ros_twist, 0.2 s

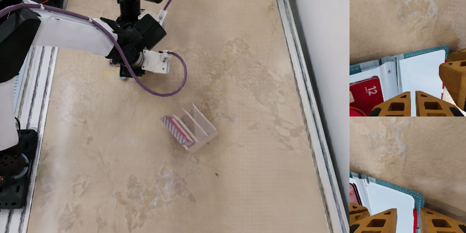R 289 7 18, 0 50 -87, -11 -86 -50, 19. L 276 66 31, -3 -40 -92, -11 -91 40, 0. Camera 382 -537 753, 2 44 -90, 100 -3 1

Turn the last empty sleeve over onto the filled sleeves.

right_twist: {linear: {x: 0.000, y: 0.000, z: 0.000}, angular: {x: 0.00, y: 0.00, z: 0.00}}
right_gripper: {position: 0.019}
left_twist: {linear: {x: -0.001, y: 0.001, z: 0.000}, angular: {x: 0.01, y: 0.01, z: -0.02}}
left_gripper: {position: 0.000}
